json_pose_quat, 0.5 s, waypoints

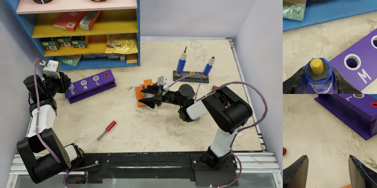R 276 14 142, 21 98 5, 98 -21 2, 45. L 355 374 165, 93 -19 -31, -19 -98 2, 26. Camera -165 22 949, 49 0 -87, -1 -100 0
{"right": {"position": [0.276, 0.014, 0.142], "rotation": [0.450, -0.529, -0.440, -0.569], "gripper": 0.045}, "left": {"position": [0.355, 0.374, 0.165], "rotation": [0.064, 0.806, -0.074, 0.584], "gripper": 0.026}}

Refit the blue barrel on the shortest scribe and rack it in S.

{"right": {"rotation": [0.450, -0.528, -0.440, -0.570]}, "left": {"position": [0.355, 0.372, 0.155], "rotation": [0.063, 0.806, -0.079, 0.583], "gripper": 0.043}}
